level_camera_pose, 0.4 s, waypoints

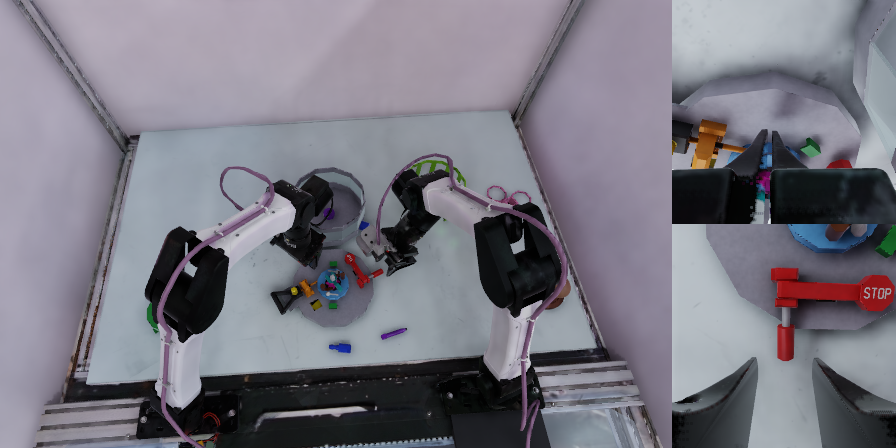R 97 871 382, -57 73 -37, -54 0 84, 36. L -71 876 392, -6 100 6, 61 0 80, 0. Camera 923, -1 87 49, 100 1 0
R524718345443573463446500584036 L482719348494600506561500580000

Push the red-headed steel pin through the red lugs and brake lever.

R522722344441572464446499584036 L481728349491600505561501580000
